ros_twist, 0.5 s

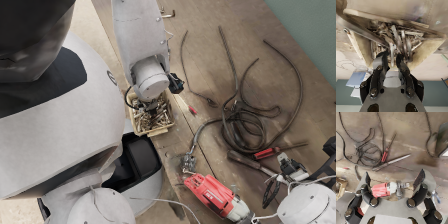R 460 -348 220, 55 14 -82, 26 -97 1, 120. L 196 32 53, -7 1 -100, 4 -100 -1, 18. Camera 145 -233 775, 14 30 -94, 91 -42 0

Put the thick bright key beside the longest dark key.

right_twist: {linear: {x: 0.000, y: 0.000, z: 0.000}, angular: {x: 0.00, y: 0.00, z: 0.00}}
right_gripper: {position: 0.120}
left_twist: {linear: {x: 0.001, y: 0.000, z: 0.001}, angular: {x: 0.00, y: 0.00, z: -0.02}}
left_gripper: {position: 0.000}
